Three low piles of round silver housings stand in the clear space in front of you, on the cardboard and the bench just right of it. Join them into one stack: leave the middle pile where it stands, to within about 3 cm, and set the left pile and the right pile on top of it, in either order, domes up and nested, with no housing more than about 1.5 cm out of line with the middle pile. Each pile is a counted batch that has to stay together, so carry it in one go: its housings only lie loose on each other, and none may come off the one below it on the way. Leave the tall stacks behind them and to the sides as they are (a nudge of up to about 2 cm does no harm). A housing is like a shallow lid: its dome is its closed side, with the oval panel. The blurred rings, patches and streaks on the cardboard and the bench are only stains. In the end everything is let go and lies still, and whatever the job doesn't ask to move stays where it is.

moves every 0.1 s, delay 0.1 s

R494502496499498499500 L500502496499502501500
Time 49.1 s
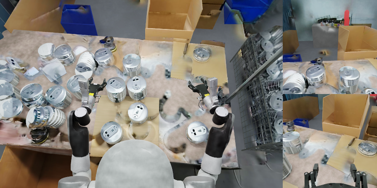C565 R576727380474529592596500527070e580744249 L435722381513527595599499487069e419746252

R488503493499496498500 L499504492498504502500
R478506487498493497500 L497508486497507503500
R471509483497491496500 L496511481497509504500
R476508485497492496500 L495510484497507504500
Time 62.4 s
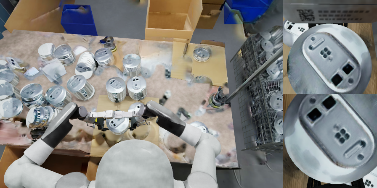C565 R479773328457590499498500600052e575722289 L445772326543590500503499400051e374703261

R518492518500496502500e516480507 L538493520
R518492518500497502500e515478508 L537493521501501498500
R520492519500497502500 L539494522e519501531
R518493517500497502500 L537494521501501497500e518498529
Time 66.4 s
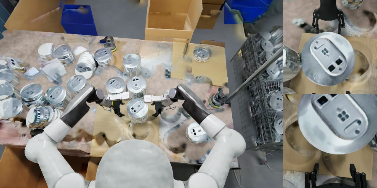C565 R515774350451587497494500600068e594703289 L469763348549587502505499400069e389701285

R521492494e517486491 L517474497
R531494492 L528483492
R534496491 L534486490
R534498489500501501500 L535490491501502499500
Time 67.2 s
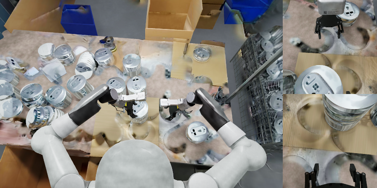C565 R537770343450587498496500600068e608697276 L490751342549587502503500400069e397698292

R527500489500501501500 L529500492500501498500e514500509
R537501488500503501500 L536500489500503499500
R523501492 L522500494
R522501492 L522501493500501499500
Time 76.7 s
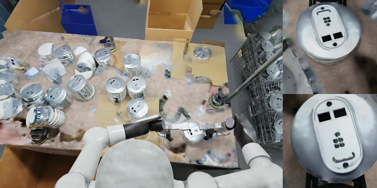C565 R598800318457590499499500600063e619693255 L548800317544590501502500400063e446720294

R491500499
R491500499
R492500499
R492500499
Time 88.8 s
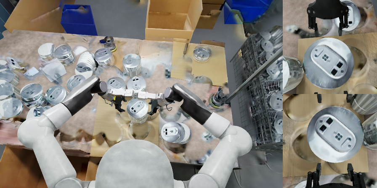C565 R509758348456589505512500599058e596695290 L471759352544589495488500401058e396677295

R524504492 L509479491500499500495
R532506488500499500500 L516476486
R529505490 L516480488
R528505490 L520487487
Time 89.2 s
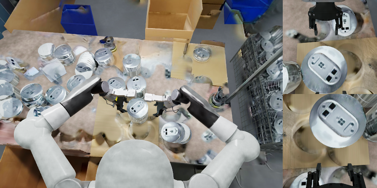C565 R517759345455589506511499599058e602695285 L474752348544590495489500401053e395675295

R530505488499499500500 L526492484
R537507487 L532493480
R523505491 L520495487
R523505491500499500500 L520497488500500499500
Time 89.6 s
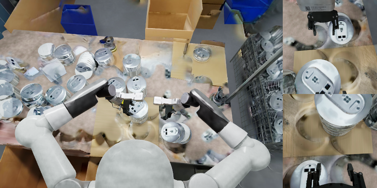C565 R529761341455589505510500599058e609693277 L484748342544590495489500401053e396674295

R527505489 L526499486
R537507488 L533501479
R522504491 L521501486
R523504491 L521501486
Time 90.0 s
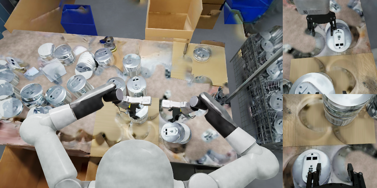C565 R540763338455589505509499600058e614691270 L493748337545589496490501401053e399675298

R528505488499498500500 L527501485
R537507487 L534501478499500499500
R523505492 L521501486
R523505492 L519506487
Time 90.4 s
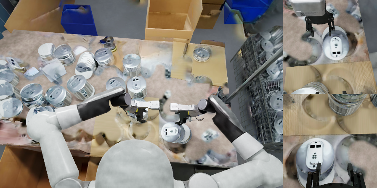C565 R551764333455589504508500600058e618689262 L504748330545589496490501400053e404677301

R529505490500499501500 L524511486
R538506488 L531514479
R524505492 L520509486
R523505491 L514516490
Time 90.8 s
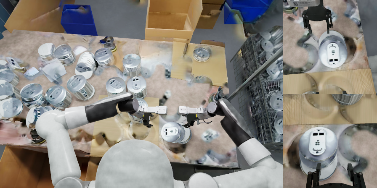C565 R562766330454589504508500600058e620686255 L513752325545589496490501400053e410682303

R528506489500499500500 L514526493
R537507487 L517533488499499500500
R523505491 L511522491
R521510491499499499500 L506524493
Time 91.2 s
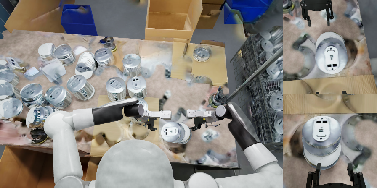C565 R573767326454589504507499600058e622685250 L519760322546589497491501400053e415688304

R523517489 L505531497
R530521487 L505539494
R519514491 L504524496
R510520492 L504524497
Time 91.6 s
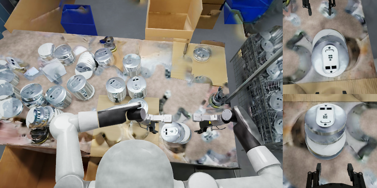C565 R582773322454589503505499600058e622684248 L521771321546589497491501400053e418695303

R505529492500499501500 L506531498500499499500
R506537488 L506540495
R504523492 L503525495
R499521494 L504521497
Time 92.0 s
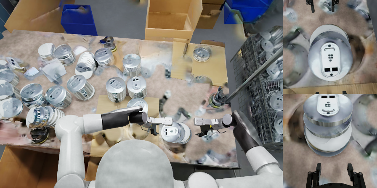C565 R585782320453588504505499600058e622685248 L523782320547588497492501400053e420700303

R496523497 L505523499
R494525493499498500500 L505525497
R496520495 L504520497
R496516496 L503516498
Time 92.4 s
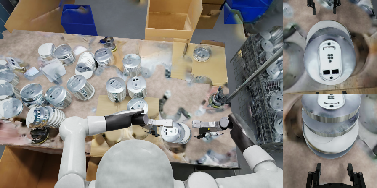C565 R584791318453588503504499600058e621688251 L526791320547588497492501400053e424704302

R497514497 L502514498
R497511497 L502511499499499500500
R498509497 L502510499
R498509497 L502509499
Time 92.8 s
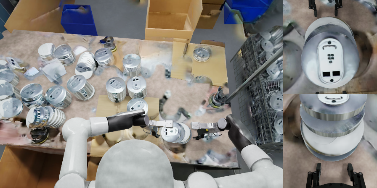C565 R583796318453588503504499600058e620690253 L527795320547588497493500400053e426707301

R498509498 L502509498
R497509498 L502509499
R497506498 L501507499
R498504498 L500503498
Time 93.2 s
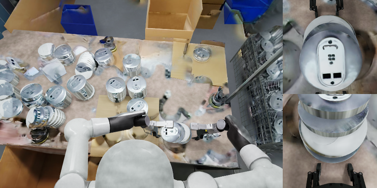C565 R583799317453588503504499600058e620691254 L527798320547588497493500400053e428708301

R499502499 L500502498
L500502498
L499502499
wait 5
R499500500 L502500500
R498500500 L503500500
R497500500 L504501499
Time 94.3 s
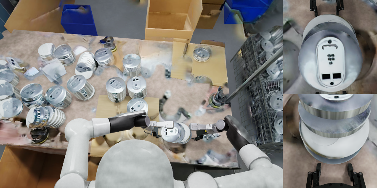C565 R583800317453588502504500600058e620691254 L528799320547588497493500400053e428709301

R497501500 L505501499
R496501500 L505501499
R496501499 L505501500
R496501499 L504499500
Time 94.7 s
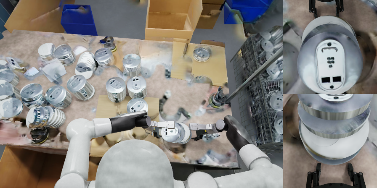C565 R582800317454589502504500600058e620691254 L529799319547588497493500400053e430709301

R498501499 L504498500
R499501499 L504497500
R499501499 L504496500
R498501499 L504495500
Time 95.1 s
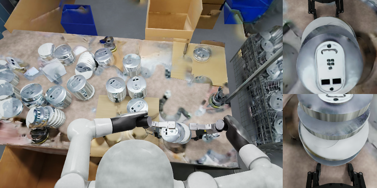C565 R582799317453588503504499600059e620691254 L530799319546589496493500400053e431709301

R498501499 L505494500
R499501499 L506494500
R499501499 L506494500
R498501499 L506494501e501503498
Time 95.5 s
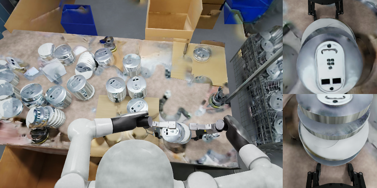C565 R582799317453588503504499600059e620691254 L531799319546589496493500400053e431709301

R498501499 L506494501e501503498
R499501499 L506495499
R499501499 L505495499
R498501499 L506494499
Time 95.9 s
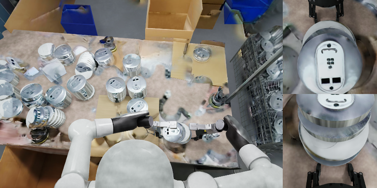C565 R582799317453588503504499600059e620691254 L532798319546589497493500400053e432710300

R498501499 L507494499
R499501499 L507495499
R499501499 L506495499
R498501499 L504496500
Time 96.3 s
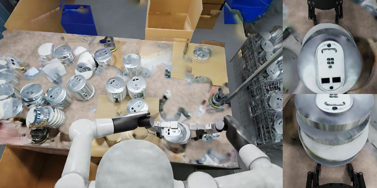C565 R582799317453588503504499600059e620691254 L533797318546589496493500400053e433710300

R498501499 L504496501
R499501499 L504496501
R499501499 L503496501
R498501499 L502498500
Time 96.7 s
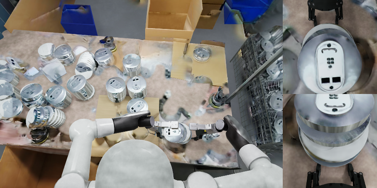C565 R582799317453588503504499600059e620691254 L534796318546589497493500400053e433710300

R498501499
R499501499
R499501499
R498501499
R498501499
R499501499
R499501499
R498501499
R498501499 L501499500
R499501499 L503498500
R499501499 L503498500
R498501499 L503498501
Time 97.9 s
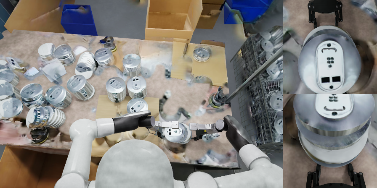C565 R582799317453588503504499600059e620691254 L535795318547588497493500400053e433710300

R498501499 L502498501
R499501499 L502498501
R499501499 L502498501
R499501499 L503498501
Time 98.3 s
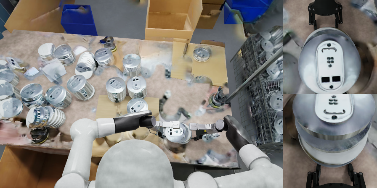C565 R582799317453588503504499600059e620691254 L536795318547588497493500400053e434710301

R498501499 L503498501
R498501499 L502498501
R499501499 L503497500
R499501499 L504497500
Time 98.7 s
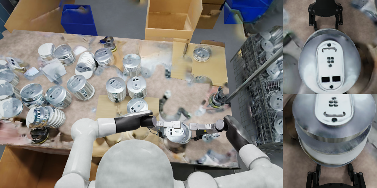C565 R582799317453588503504499600059e620691254 L537794318546589497493500400053e435710301

R499501499 L503498501
R498501499 L502498501e501504498
R498501499 L502498501e501505498
R499501499 L503500500
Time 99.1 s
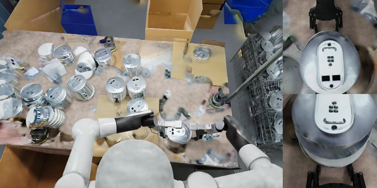C565 R582799317453588503504499600059e620691254 L539793319547588497493500400053e436710301

R499501499
R498501499
R498501499 L498501500
R499501499 L498501500
